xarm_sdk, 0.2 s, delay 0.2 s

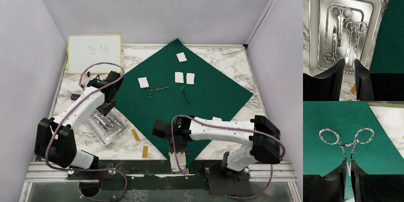R 114 -70 79, 0 -2 -100, -5 100 -2, 10. L 253 250 110, 27 38 -89, 80 -60 -1, 22. Camera -172 45 946, 49 -1 -87, -1 -100 1
right.set_servo_cartesian([113.9, -69.8, 78.6, -178.7, -0.2, -177.3])
right.set_gripper_position(99)
left.set_servo_cartesian([252.6, 250.0, 109.6, -179.1, -27.6, 52.8])
left.set_gripper_position(214)

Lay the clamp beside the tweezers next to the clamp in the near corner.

right.set_servo_cartesian([129.4, -88.8, 77.6, -178.8, -0.2, -187.7])
right.set_gripper_position(0)
left.set_gripper_position(205)
